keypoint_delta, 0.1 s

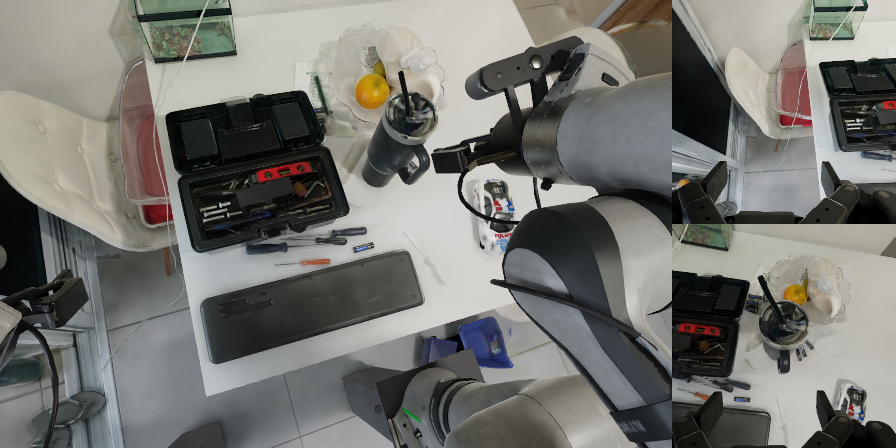R 259 481 281, -9 89 44, 92 -9 38, 89. L -282 508 72, -14 83 54, 97 1 24, 89. Camera 872, 14 94 30, 99 -15 0

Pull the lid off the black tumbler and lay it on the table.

R482497533516510492508493504 L547515512504491508503496512
